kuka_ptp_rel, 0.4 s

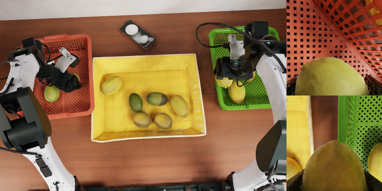R joints -7 102 86 -61 -12 -3, 383 -257 151, 23 18 -96, -1 -98 -19, 59. L joints 15 126 96 -60 25 52, 421 290 54, 11 -41 -90, -62 -74 26, 65. Camera 41 24 898, 35 0 -94, -4 -100 -1

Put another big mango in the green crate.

R: PTP_REL {A1 -7.15, A2 0.76, A3 1.31, A4 -0.29, A5 2.10, A6 -7.00}
R: GRIP(54.7)
L: PTP_REL {A1 0.16, A2 1.00, A3 -1.43, A4 2.27, A5 0.24, A6 0.30}
L: GRIP(60.1)
